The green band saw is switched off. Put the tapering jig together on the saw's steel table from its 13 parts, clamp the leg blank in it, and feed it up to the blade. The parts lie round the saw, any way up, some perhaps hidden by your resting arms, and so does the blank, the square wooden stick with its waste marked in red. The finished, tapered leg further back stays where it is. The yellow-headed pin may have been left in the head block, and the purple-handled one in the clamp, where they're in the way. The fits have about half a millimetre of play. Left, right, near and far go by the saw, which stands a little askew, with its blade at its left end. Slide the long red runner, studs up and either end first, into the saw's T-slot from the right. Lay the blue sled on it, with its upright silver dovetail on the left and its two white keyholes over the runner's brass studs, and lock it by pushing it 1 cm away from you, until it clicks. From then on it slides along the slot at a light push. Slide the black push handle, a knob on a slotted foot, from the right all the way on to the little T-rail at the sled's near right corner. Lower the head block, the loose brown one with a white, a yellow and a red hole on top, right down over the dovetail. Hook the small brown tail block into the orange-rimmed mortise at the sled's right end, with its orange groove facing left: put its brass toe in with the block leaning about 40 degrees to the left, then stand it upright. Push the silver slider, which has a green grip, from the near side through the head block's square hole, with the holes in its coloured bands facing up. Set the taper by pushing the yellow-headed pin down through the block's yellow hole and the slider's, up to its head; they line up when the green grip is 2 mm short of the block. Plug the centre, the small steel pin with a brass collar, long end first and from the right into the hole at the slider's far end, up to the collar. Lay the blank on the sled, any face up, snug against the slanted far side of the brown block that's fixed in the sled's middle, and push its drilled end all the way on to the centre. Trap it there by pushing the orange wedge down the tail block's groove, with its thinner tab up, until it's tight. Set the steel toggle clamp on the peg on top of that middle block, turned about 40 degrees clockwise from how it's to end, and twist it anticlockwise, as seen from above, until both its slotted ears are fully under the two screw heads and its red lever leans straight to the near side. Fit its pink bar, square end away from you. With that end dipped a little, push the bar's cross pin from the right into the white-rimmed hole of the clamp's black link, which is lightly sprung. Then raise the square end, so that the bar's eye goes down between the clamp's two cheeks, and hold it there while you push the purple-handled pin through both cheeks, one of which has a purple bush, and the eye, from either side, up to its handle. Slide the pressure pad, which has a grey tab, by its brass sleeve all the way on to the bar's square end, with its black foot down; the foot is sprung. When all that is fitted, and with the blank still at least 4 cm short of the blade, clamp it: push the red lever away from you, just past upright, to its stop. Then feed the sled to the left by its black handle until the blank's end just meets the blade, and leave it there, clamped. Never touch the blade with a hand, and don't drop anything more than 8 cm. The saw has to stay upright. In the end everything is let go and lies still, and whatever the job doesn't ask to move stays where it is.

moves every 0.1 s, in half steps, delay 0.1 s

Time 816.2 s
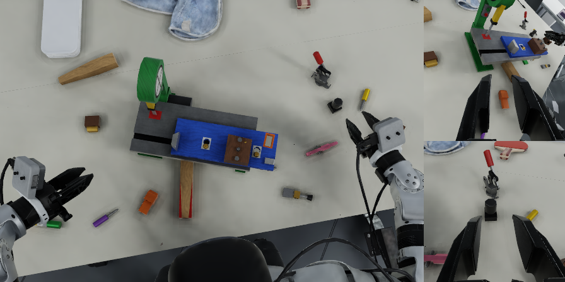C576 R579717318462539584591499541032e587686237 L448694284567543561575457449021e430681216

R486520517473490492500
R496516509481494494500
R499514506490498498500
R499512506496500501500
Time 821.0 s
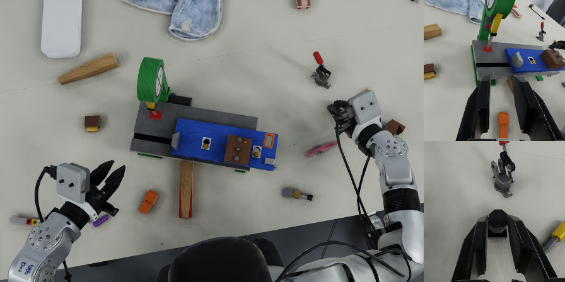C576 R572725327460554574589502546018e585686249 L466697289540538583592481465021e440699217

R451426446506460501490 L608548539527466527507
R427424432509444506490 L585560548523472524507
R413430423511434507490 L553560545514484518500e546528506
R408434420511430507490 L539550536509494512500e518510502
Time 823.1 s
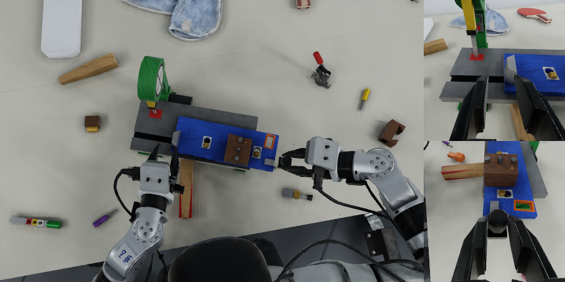C576 R538707293416552516519500598018e590672242 L481709300514529595599502485027e452711222

L519502498499506496500
L517502498498506498500
L519502498499506496500
L523504507501506496500
L527506516501506496500
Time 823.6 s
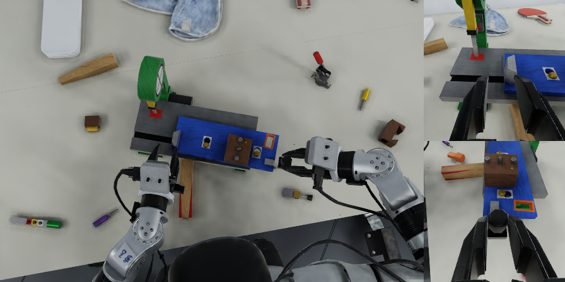C576 R538707293416552516519500598018e590672242 L481709300514528595599501485027e452711223

L530510523498508498500
L528512521498508500500
L527514514496508499500
L526514512496508499500
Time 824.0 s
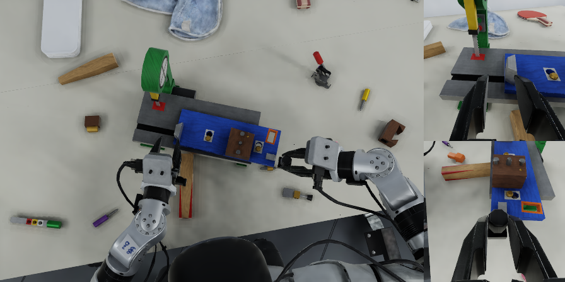C576 R538707293416552516519500598018e590672242 L482709305514527595599501485027e453711226

L524516510496508499500
L523508507498506498500
L522500511501506496500
L523498516503506497500
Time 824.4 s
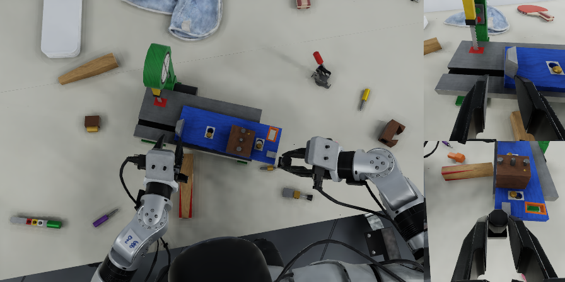C576 R538707293416552516519500598019e590672242 L483713306515530594599501484027e454711227

L522496513503506497500
L521494507502506498473
L520492502502506498473
L512492503502502498487
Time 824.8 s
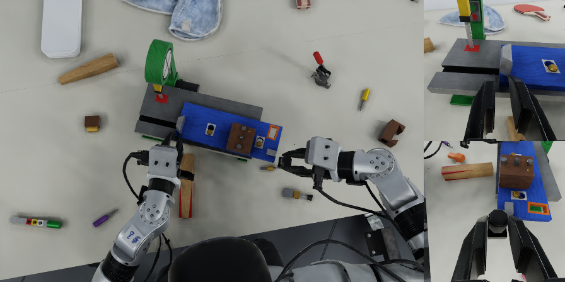C576 R538707293416552516519500598019e590672242 L485713308517530594598500482000e454711228

L513492499
L515492499
L513492499
L511496498
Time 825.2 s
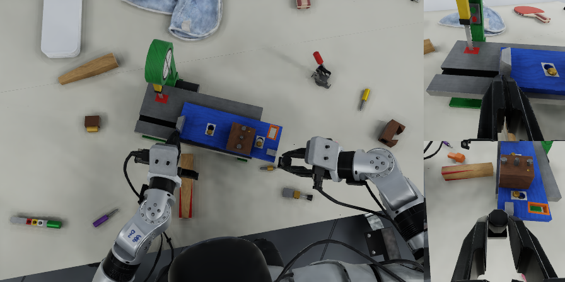C576 R538707293416552516519500598019e590672242 L485712308517530594598500482000e455711229

L509496498
L506498499
hold
hold
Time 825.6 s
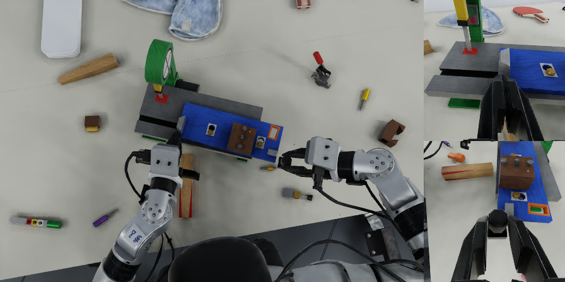C576 R538707293416551516519500598019e590672242 L486712308518529594598500481000e455711229

hold
R501500504
R502500509500504500490
R504502511500506502490
R503502513500508502490
R503502515500508502490
R501500513500508502490
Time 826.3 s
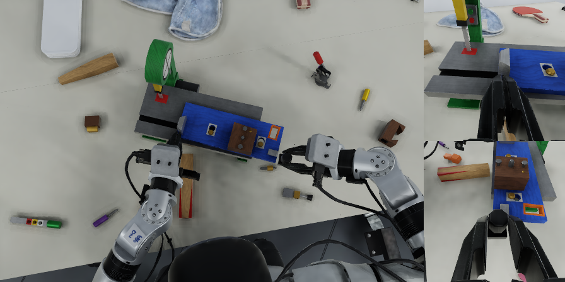C576 R539707295416551519522500597019e590673243 L486712308518529594598500481000e455711229

R503502513500508502490
R503500513500508502490
R502500509
R501502504
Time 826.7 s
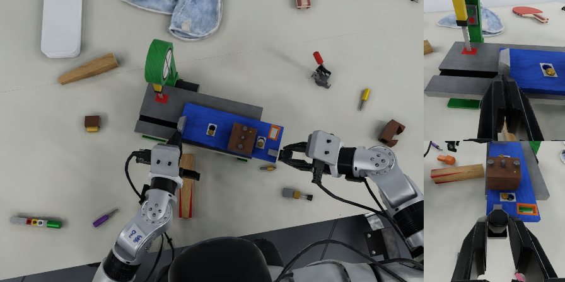C576 R539707297417551523526500597019e590673243 L486712308518529594598500481000e455711229

hold
hold
hold
hold
hold
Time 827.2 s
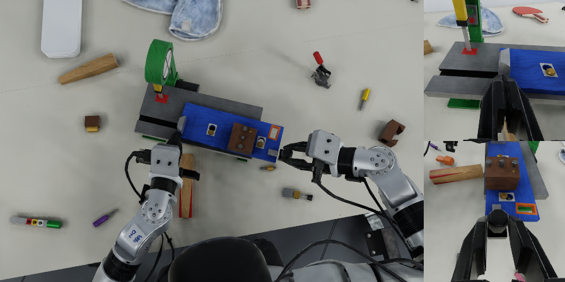C576 R539707297417550523527500596019e590673243 L486712308518529594598500481000e455711229

hold
hold
R496500501
R491500502
R487500501
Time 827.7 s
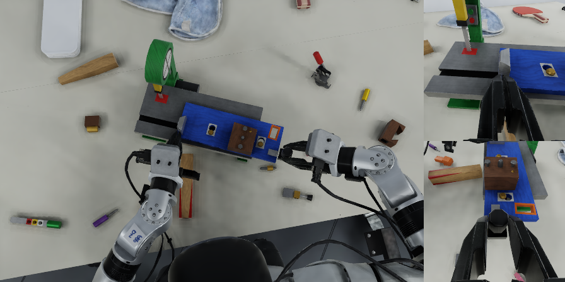C576 R539707297417550524527500596019e589673243 L486712308518529594598500481000e455711229

R485500501
R488498499
R488494497
R490494498
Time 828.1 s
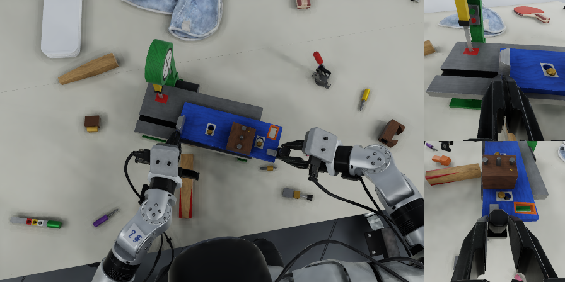C576 R538708298417551524528501596019e589674244 L485712308517529594598501482000e455711229

R492494498
R492494498
R492492498
R492492498
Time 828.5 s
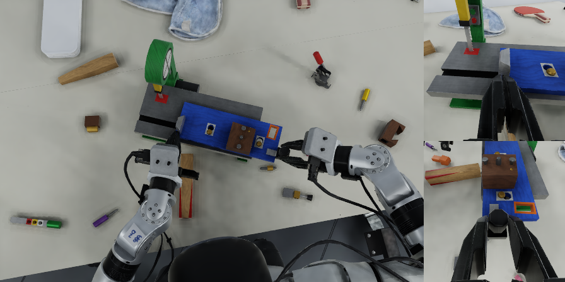C576 R538708298418551524528501596019e589674244 L485712308517529594598501482000e455711229

R493492496
R492492498
R492492498
R492494498
R493494496
R495494497
R493492496
R493490496
R493490494
R493488494
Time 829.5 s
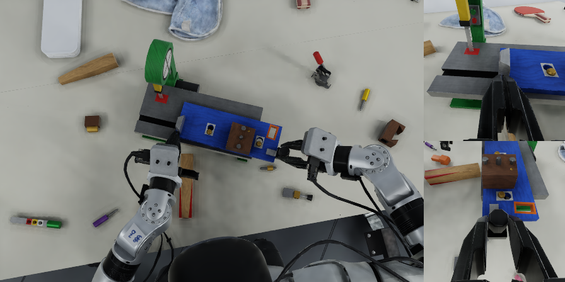C576 R538708298418552524529501596019e589673244 L485712308517529594598501482000e454711229

R493486494
R493488496
R493488496
R493488496
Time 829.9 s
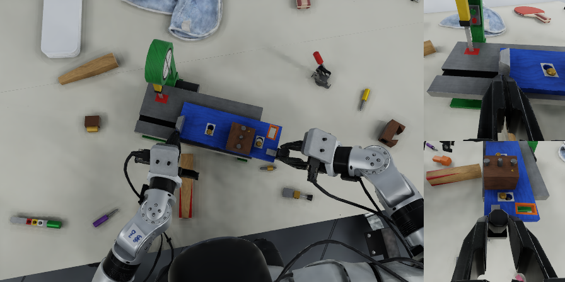C576 R538708297418552524529501596019e589673244 L485712308517529594598501482000e454711229

R493488496
R495488497
R495490497
R497492497
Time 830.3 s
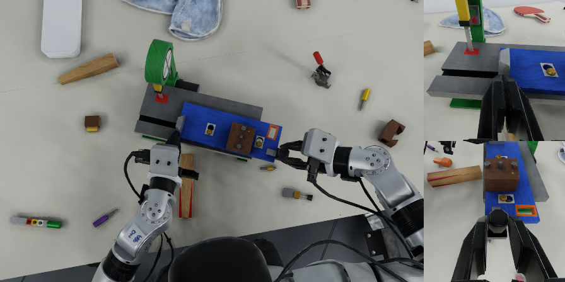C576 R537707297418551524528501596019e589672243 L485712308517529594598501482000e454711229

R497494497
R497494497
R497494497
R497496497
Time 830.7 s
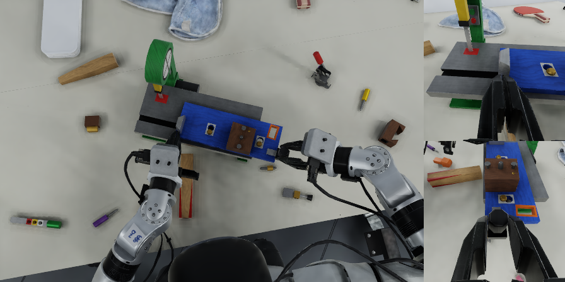C576 R537707297418551524529501596019e589672243 L485712308518529594598501481000e454711229

R496496499
R496496499
R496496499
R496496499
R496496499
R496496499
R496496499
R498496500
R498496500
R496496499
R498498500
R498500502
hold
R498502502
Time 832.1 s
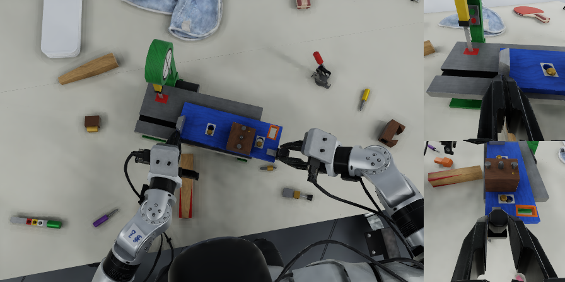C576 R537707297417551523528501596019e589672244 L485712308517529594598501481000e454711229

hold
hold
hold
hold
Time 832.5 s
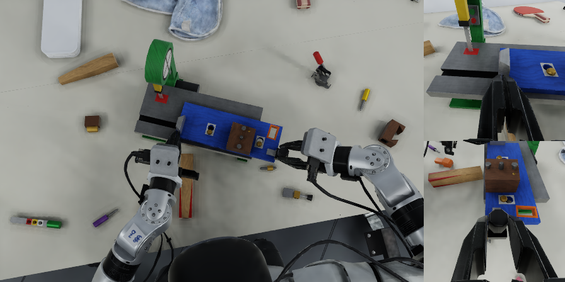C576 R537707297417551523528501596019e589672244 L485712308517529594598501481000e454711229

R506500499
R511500496
R511500498
R509500504
R507502506
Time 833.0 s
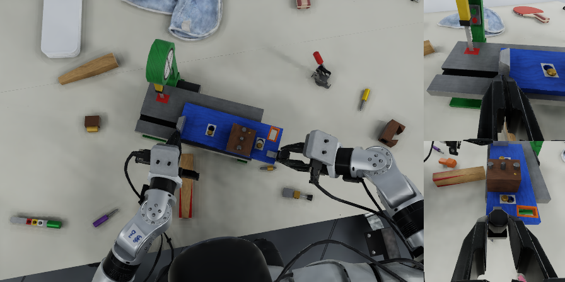C576 R538707296416550521526502597019e590672243 L485712308518529594598501481000e455711229

R506502508
R506502508
R506504508
R505504507
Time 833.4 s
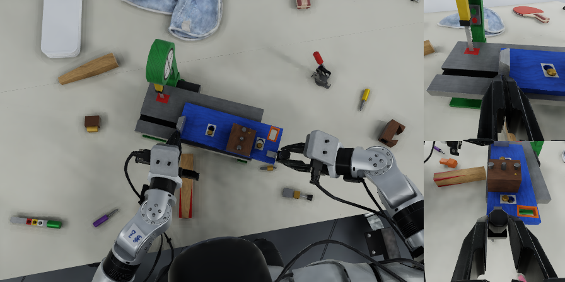C576 R538706296416550521526502597019e590672243 L485712308518529594598501481000e455711229

R505504507
R505504507
R505504505
R505502505
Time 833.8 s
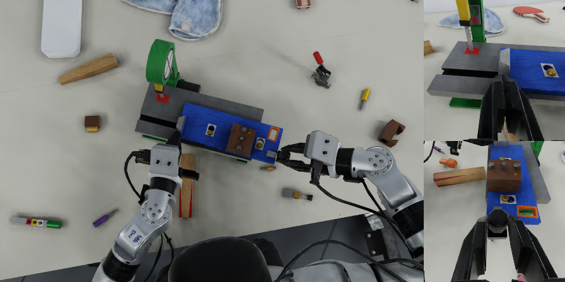C576 R538706296416550522526501597019e590673243 L485712308518529594598501481000e455711229

R503502503
R502506500
R502506498
R508516494489502495490
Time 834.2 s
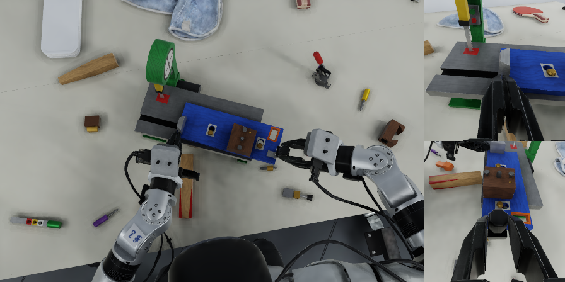C576 R537704298416548524526497596019e590673243 L486712308518529594598500481000e455711229

R508516494491502496490
R505512495492500498490 L496500501
R503506497
R503506497
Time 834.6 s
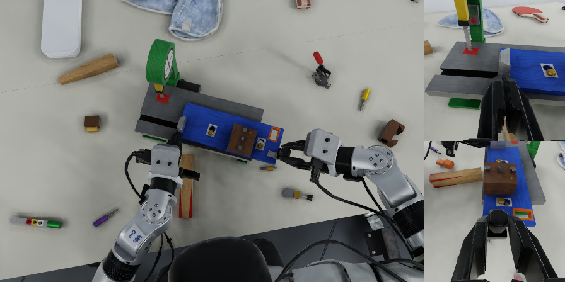C576 R538706297416549523527500596019e590673243 L486712308518529594598500481000e455711229

R502504498
R502504498
R503506497498502498490
R505508495500504498490
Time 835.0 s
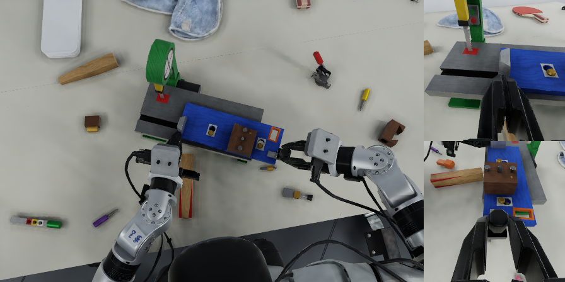C576 R538706297416549523527500596019e590673243 L486712308518529594598500481000e455711229

R506510493
R506510493500504500490
R503510495
R498496502 L496500501
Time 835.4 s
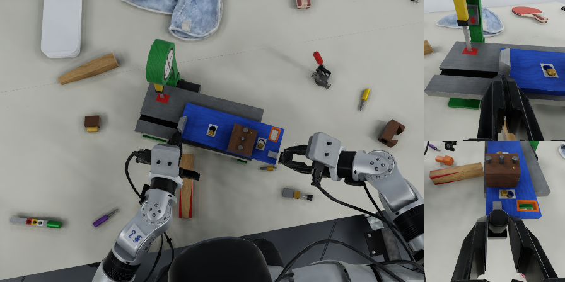C576 R539709295417551524530503595019e590673241 L486712308519529594598500480000e455711229

R497492505506500501490 L496500501
R497492503 L496500501
R497492503 L496500501
R497492503 L496500501
R497494503
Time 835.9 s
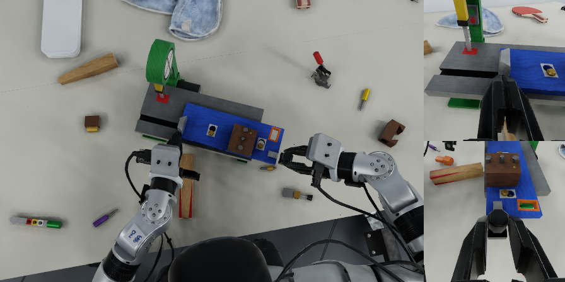C576 R539708295417550525530502595019e590673241 L486712308519529594598500480000e455711229

R498496502
hold
hold
hold
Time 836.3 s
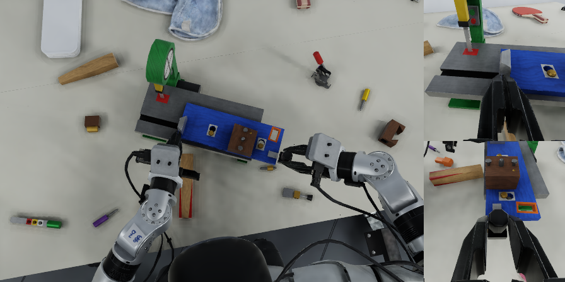C576 R539708296417550525530501596019e590673241 L486712308518529594598500481000e455711229

hold
R496500501
R491498504
R489500504
R489504502498498500490
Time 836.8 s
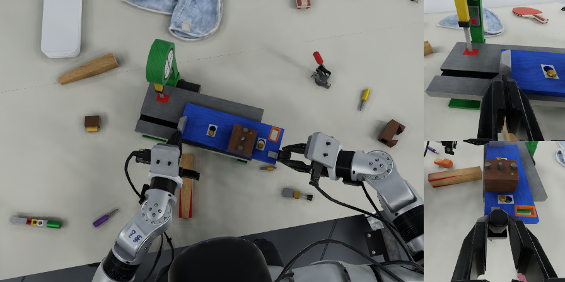C576 R538707296417549526530500596019e590673241 L486712308518529594598500481000e455711229

R494502501
hold
hold
hold
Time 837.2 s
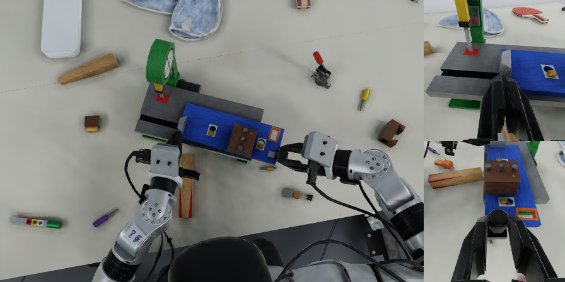C576 R537707296416549525529500596019e590673242 L486712308518529594598500481000e455711229

R496502501
R493502503
R491502504
R489502502
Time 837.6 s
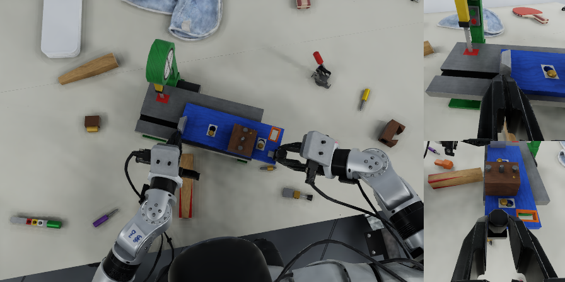C576 R536707297416549524528500596019e589674243 L486712308518529594598500481000e455711229

R487502503
R487502503
R487502501
R487502501
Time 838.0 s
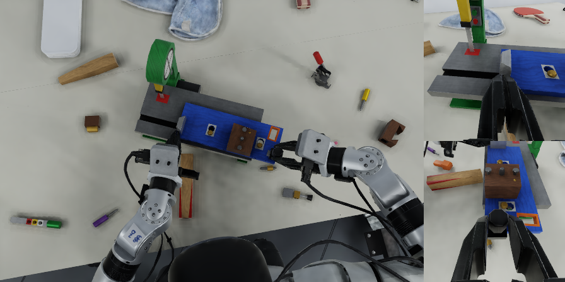C576 R534707297417550524528500596019e589674244 L485712308517529594598500482000e455711229

R492502500 L504502499
R494502501
hold
hold
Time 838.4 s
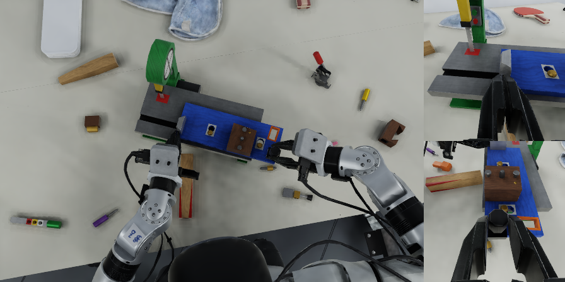C576 R533707298417550524528500596019e589674245 L485712308517529594598500482000e455711229

hold
hold
R498502498498502502518 L500498492
R498502498498502502518 L500496484
R509496496498500502514 L497492477
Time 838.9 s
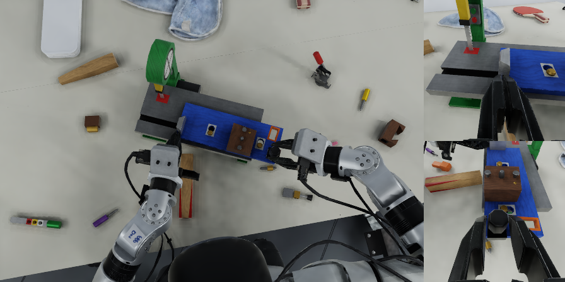C576 R533707298417550525529500596034e589674245 L487712306520529594598499479000e454711228

R520490494 L490490479
R526482494 L462494477491498504500
R528478496 L440496476482500506500
R536482502502504500500 L427520486471504510500
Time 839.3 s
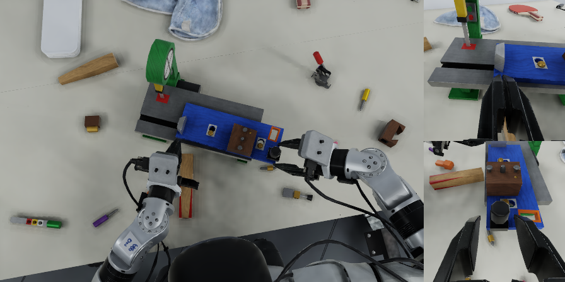C576 R537707296417550524529502596036e590672242 L483712302521534592597500478000e452710226

R547486509500510500500 L431540499465506509500
R535490508500508502500 L447534506474502506500
R536490521497514503500 L462536512483498504500
R538492531495518505500 L472536516489498504500
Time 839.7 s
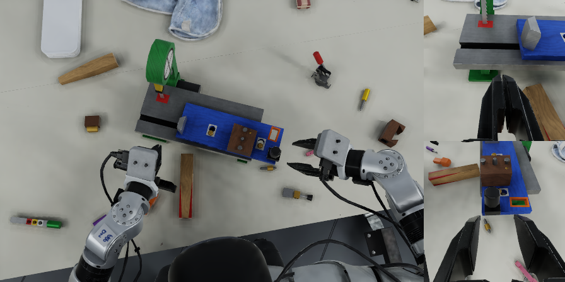C576 R543705297418550527533503594036e590671240 L476718302525549583596498472000e446706227

R543496534491522504500 L471538520490498506500
R538496529491520504500 L471530520492496506500
R523500516493512503500 L477516513497496505500
R517498514495508503500 L479510512499494504540
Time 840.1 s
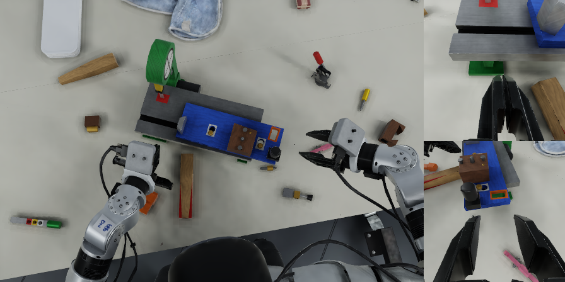C576 R550705302421550534544508590036e590671241 L474724304526555579596497471000e445706229

R515498516495508503500 L481508512501494504540
R517500516495508503500 L482508514501494504540
R515502514495508503500 L484506515503494503540
R516502512495508503500 L485506513503494503527
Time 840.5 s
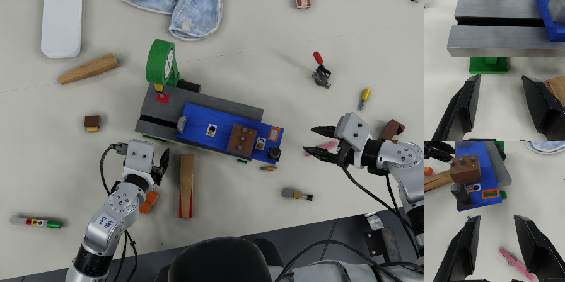C576 R552705304421549536547510588036e590672242 L474727305526556579596497471060e445706229

R516502512495508503500 L483506513503494505511
R515500514495506503500 L483506511501496504500
R510498509495504503500 L485502511501496504500
R507500504 L486496509503494503500
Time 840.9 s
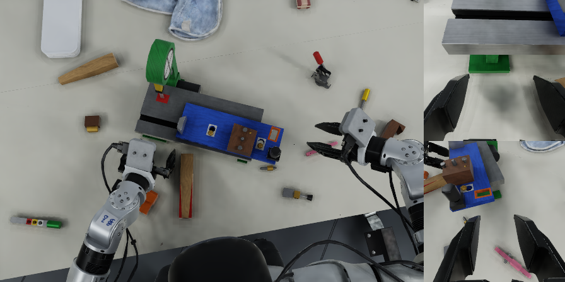C576 R554705306421549538550514586036e590672243 L474729305526557578595497470071e446706229

L484494509503494503500
L484492507503494503500
L482494506503494503500
L482494506503494503500
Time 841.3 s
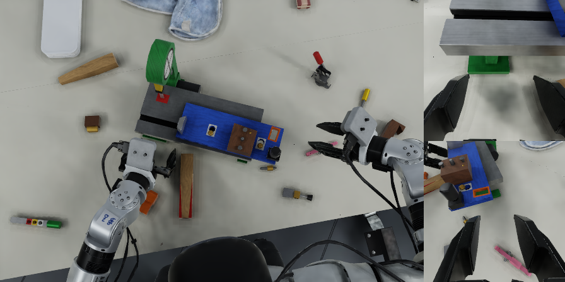C576 R554705306421549538550515585036e590672243 L474729306526556578595497470071e446706230

L484494507503494503500
L489496504
L493498503
hold
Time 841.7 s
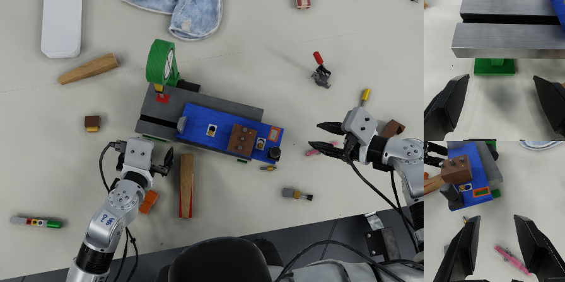C576 R554705306421549538550515585036e590672243 L472728306524555580596499473071e446706230

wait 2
L496506507
L495510515502496502500
L499512520
L508512520
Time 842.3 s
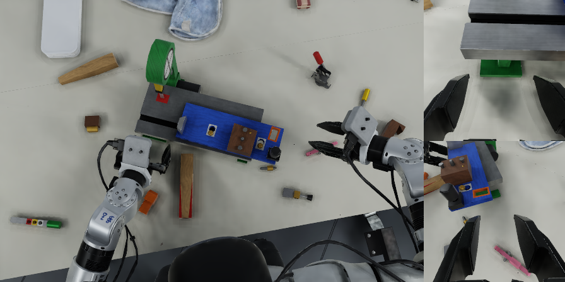C576 R554705306421549538550515585036e590672243 L471729308521555581597500475071e446706230

L509512516
L508508510
L508506510
L509506512
